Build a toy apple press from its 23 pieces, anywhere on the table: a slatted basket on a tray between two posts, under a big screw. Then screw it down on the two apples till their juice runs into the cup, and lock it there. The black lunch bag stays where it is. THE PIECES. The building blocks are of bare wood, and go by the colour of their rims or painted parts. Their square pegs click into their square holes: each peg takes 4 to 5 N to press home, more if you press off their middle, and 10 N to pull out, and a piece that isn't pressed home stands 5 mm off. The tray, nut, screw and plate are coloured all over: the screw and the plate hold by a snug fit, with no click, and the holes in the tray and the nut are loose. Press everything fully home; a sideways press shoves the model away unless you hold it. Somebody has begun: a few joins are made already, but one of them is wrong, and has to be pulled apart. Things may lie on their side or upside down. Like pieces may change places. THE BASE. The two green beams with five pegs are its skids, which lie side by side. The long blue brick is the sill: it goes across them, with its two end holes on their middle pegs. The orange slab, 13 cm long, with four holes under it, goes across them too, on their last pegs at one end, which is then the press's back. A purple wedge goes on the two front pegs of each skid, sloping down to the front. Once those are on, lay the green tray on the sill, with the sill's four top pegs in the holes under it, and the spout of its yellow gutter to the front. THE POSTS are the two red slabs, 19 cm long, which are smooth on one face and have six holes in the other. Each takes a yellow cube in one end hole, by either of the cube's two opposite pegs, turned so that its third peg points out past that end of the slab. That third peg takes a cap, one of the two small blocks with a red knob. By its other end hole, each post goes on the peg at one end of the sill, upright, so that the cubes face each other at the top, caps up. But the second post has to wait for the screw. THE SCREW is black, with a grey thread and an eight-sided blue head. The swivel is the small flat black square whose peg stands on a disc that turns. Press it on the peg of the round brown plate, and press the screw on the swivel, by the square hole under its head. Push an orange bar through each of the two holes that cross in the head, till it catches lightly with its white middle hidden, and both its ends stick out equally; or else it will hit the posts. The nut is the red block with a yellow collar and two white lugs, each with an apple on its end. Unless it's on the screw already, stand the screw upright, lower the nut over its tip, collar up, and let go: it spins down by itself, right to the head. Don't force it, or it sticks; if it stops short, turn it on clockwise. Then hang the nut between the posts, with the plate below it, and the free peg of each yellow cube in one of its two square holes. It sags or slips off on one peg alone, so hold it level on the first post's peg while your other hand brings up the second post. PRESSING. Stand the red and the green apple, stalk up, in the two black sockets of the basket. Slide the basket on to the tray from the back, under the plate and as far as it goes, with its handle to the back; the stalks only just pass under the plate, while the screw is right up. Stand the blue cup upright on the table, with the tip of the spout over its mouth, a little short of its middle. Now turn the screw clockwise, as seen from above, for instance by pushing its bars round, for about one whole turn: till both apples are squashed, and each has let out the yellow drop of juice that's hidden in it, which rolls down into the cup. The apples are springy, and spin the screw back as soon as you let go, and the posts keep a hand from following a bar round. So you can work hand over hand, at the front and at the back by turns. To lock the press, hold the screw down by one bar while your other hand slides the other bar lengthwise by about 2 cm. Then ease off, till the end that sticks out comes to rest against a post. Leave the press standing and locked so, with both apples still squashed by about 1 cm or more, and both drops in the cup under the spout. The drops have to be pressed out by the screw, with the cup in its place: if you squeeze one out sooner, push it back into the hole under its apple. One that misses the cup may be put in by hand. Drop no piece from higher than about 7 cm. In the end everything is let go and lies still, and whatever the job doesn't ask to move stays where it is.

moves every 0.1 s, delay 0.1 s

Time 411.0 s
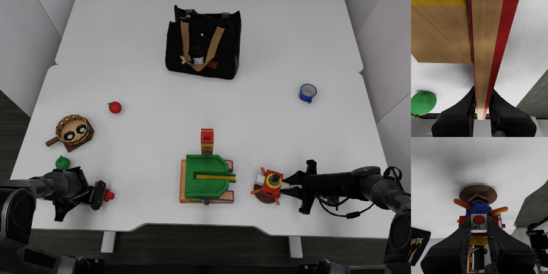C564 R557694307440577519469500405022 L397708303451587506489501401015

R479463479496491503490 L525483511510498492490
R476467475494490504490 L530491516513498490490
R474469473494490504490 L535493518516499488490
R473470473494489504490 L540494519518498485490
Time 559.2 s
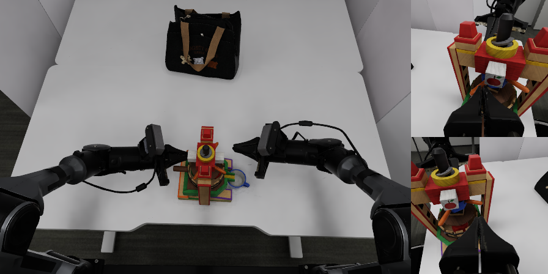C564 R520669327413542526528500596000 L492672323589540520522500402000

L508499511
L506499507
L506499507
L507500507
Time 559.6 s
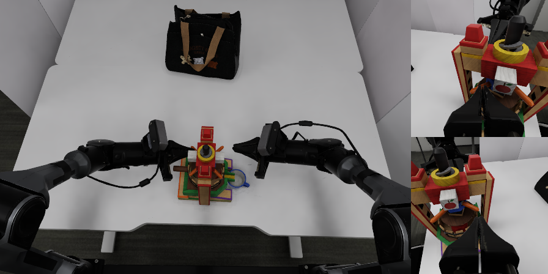C564 R520669327413542526528500596000 L494671325590540520521500402000

L508500509
L507500509
L505500508
L503500506
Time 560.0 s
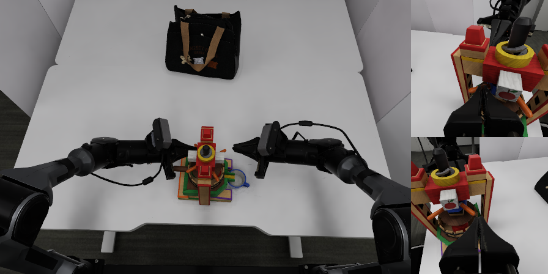C564 R520669327413542526528500596000 L496672326590540519520500402000

L502500505
L501499505
L501499505
L501499505
L501499505
L501499505
L501500505
L501500504
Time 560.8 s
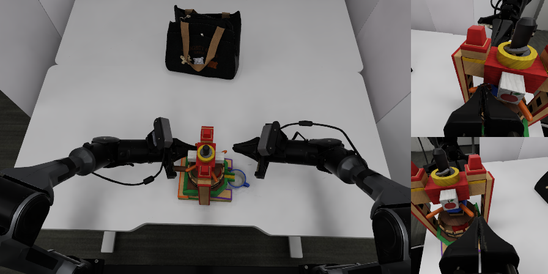C564 R520669327413542526528500596000 L496672327589540519521501402000

L501500502
hold
hold
hold
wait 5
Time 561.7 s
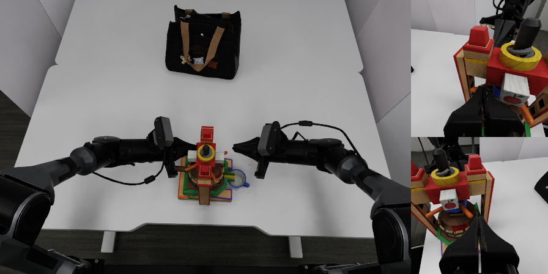C564 R520669327413542526528500596000 L497672327589540520522500402000

hold
R493501502
R485503504
R480506506
R481509508
R486509508
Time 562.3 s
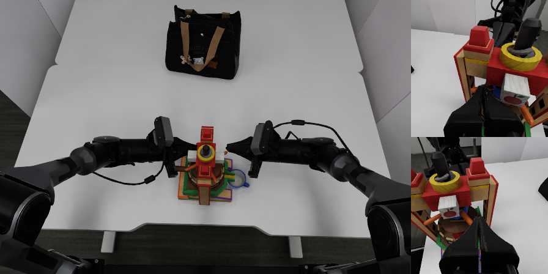C564 R515669327412541524527501596000 L497672327589540520522501402000

R489508507
R495506503
R500505499
R503504495
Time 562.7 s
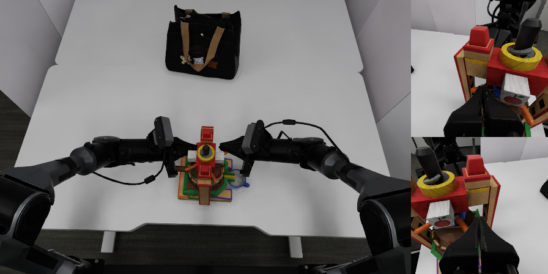C564 R512671329412541525528501596000 L497672327589540520522501402000

R505505492500500498500
R506505486
R506504481
R505503477501499499500 L494499498
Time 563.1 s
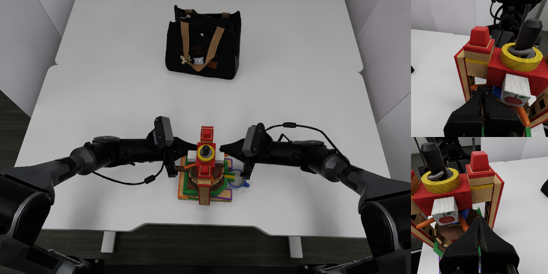C564 R512672326412541525528501596000 L497672328589540521522500403000

R504502477 L488497496
R503500478 L478491493
R501498478 L470485488
R500499482501505499500 L471487484
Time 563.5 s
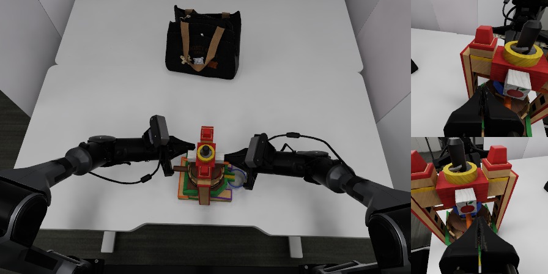C564 R513672320413542525528501596000 L493670328589541522524501403000

R499500485500511499500 L476492482500503500500
R500501489500516499500 L480496481499503500500
R501501492501518499500 L481498481
R501502493501519499500 L485499478
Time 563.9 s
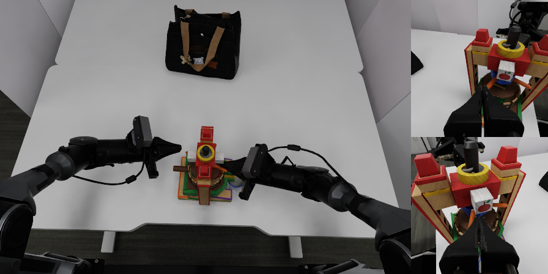C564 R512672316416542535539501592000 L485668325589540522523501403000

R500502493501519499500 L488499476
R501501493501519499500 L490500474
R502501494501519498500 L491500473
R502501494500517498500 L497501471500497500500
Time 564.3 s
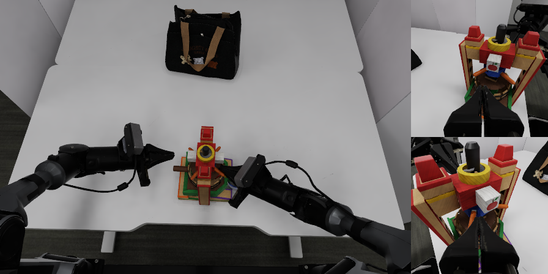C564 R511672313426541552558501582000 L481667320589540521524500403000

R501502494500515498500 L504501470500491500500
R501502494500513499500 L508502471500486500500
R500502493500511498500 L508502475500483499500
R501501495500507499500 L504502484500487500500
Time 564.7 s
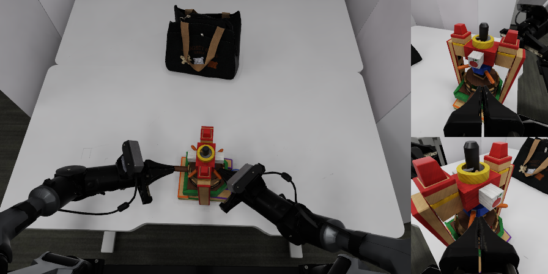C564 R510673312436542564571501570000 L482668311586541530533500405000

R501500497501503499500 L505502488500487500500
R501499498 L507502490500488500500
R500499498 L507503490500488500500
R500499498 L503502494500491500500
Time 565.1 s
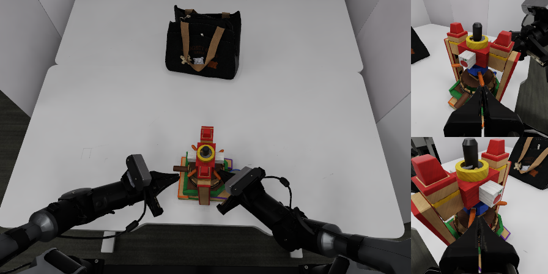C564 R511673311440543567575501566000 L485668306582540541545500411000

R500499498 L502502495500492500500
R500499498 L502502494500493500500
R500499498 L503502493501493500500
L502502494500492500500
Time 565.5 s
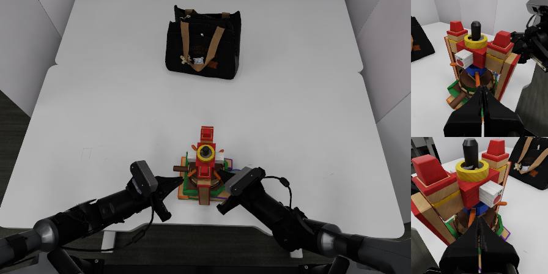C564 R511673311440543567575501566000 L487669305578541548553499415000

L502502495501492500500
L500502496501493501500
L498503497501496501500
L497502499
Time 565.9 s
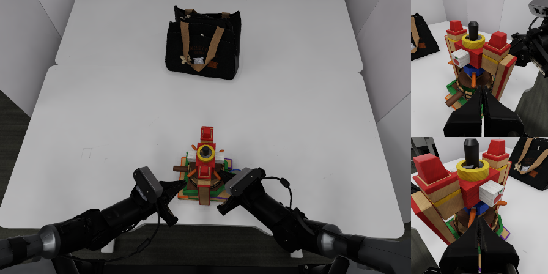C564 R511673311440543567575500567000 L489669303573541554560499420000

L498501499
hold
hold
hold
hold
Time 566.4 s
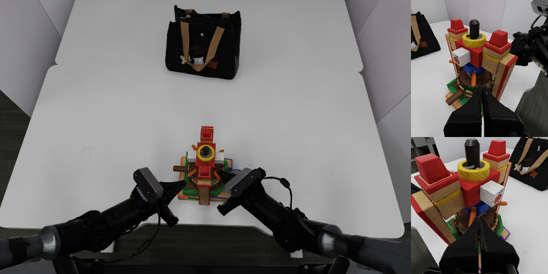C564 R511673311439542567574500567000 L489669303573541555561499421000

hold
hold
hold
hold
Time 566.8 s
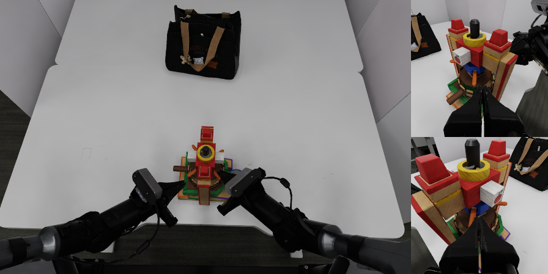C564 R511673311439542567574500567000 L488669303573540555561499421000

hold
L507504505
L514508510
L518508514
L519504516
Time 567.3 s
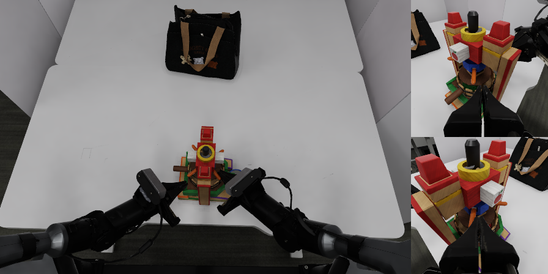C564 R511673311439542567574500567000 L490673304572542555560500420000

L516500515
L513499513
L507497511
L501496511
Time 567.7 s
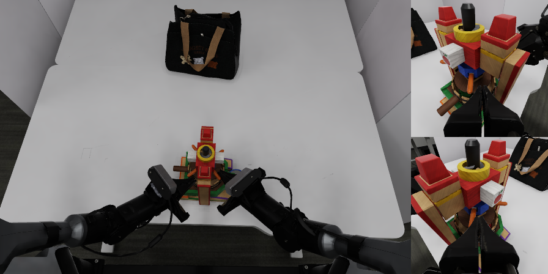C564 R511673311439542567574500567000 L495675307573542555560500420000

L497495511500501498500
L496495511500504498500
L496495511500510499500
L496496511501516500500
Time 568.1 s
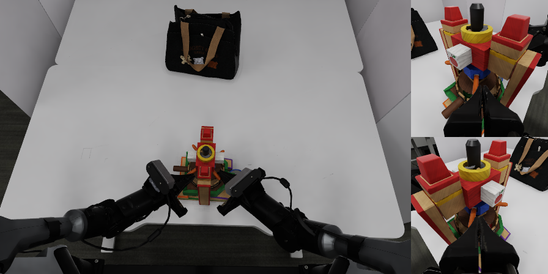C564 R511673311439542567574500567000 L493675309574542553558500418000

L495496511501519500500
L496496510501521500500
R505498499500501500500 L495497513501523500500
R510495497500502500500 L494497516501524500500
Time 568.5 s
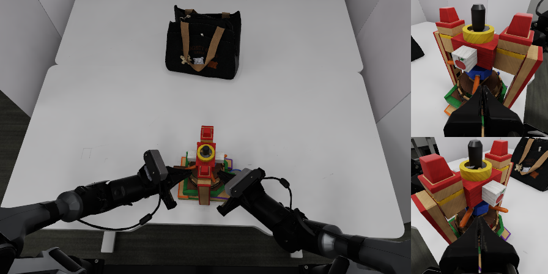C564 R511672311439542567574500567000 L492675312584542536539501408000

R517491490 L495497518500516500500
R523489483 L496497519500508500500
R519492487498496500500 L498497518
R514500494497494499500 L498497515
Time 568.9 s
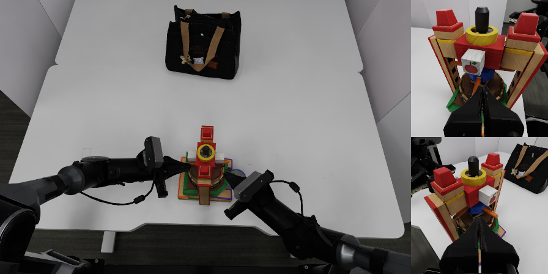C564 R515667307439540568574499567000 L491675316589541519520501402000

R509502499498491499500 L498497515
R508504499498491498500 L498497513501497499500
R508502500498490499500 L498497515501497499500
R509505499497491499500 L497497514501497500500
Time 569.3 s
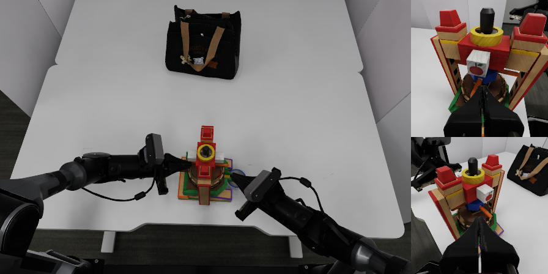C564 R519667307433541562568498574000 L492675317590541518519500402000

R511503500497487500500 L498497517501497500500
R508500505499483501500 L498497517501497500500
R505500508498480501500 L499497517501497500500
R502500511498478501500 L499497515501497500500
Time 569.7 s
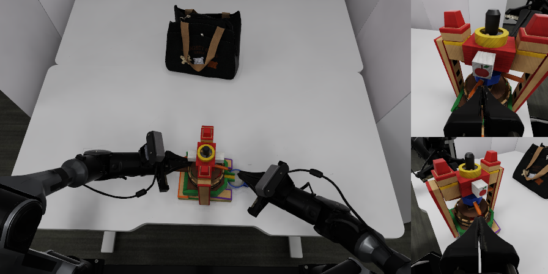C564 R523667309426542553557498582000 L492675319590540518519500402000

R503500514498479501500 L499497515501497500500
R504500515498480502500 L500497515
R505500515498480502500 L500497515
R501502519498487502500 L502498516
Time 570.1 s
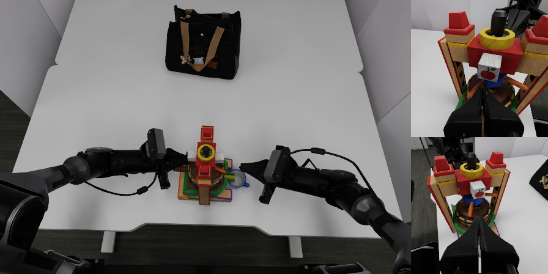C564 R524667314416543533536497593000 L493674321590540518519501402000

R497504521498494501500 L503498517
R496505522 L503498516
R496504519 L503499515
R495504516 L503499514
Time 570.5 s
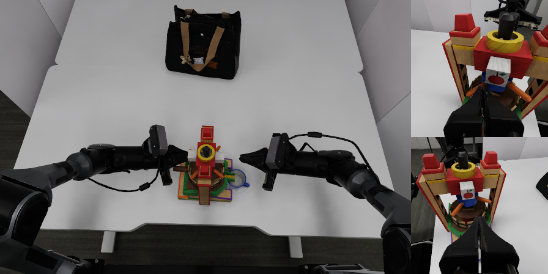C564 R524668320413543526528498596000 L494674323590540518519501402000

R494504513 L504499513
R494503512 L504499512500498500500
R495503513 L504499512
R495503514 L504499512
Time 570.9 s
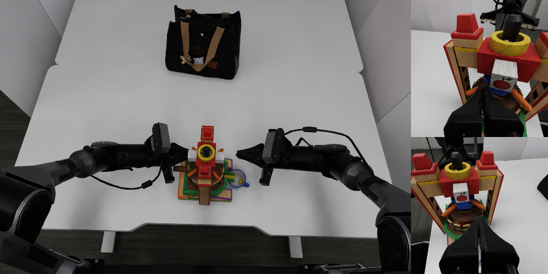C564 R522669322413543524526498597000 L495674325590540518519501402000

R495503514499503501500 L504498511
R496503512499503501500 L503498510500497500500
R498503509499503501500 L502498509500497500500
R500503508 L501498509500497501500
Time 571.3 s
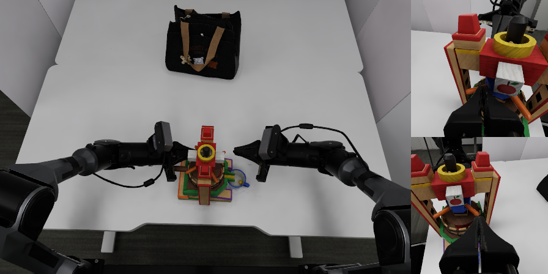C564 R521669325413542524526499597000 L497675325590539517519501402000

R500502507 L500498509500497501500
R500502506 L500498509500497500500
R501502506 L499499508
R501502506 L499498508
